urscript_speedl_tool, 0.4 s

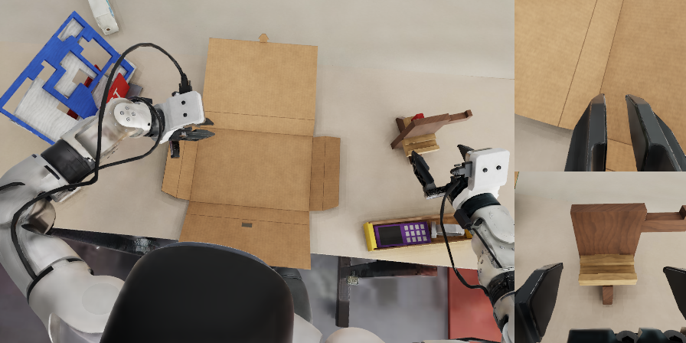R 313 590 212, -18 43 88, 98 0 20, 79. L -90 627 274, 69 69 22, 14 16 -98, 15. Camera 684, 0 96 29, 100 0 0

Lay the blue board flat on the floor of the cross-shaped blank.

speedl(in_tool([0.000, 0.000, 0.000, 0.00, 0.00, 0.00]), a=5) # right
rq_move(0) # right
speedl(in_tool([-0.040, -0.032, -0.074, 0.35, -0.20, -0.03]), a=5) # left
rq_move(184) # left
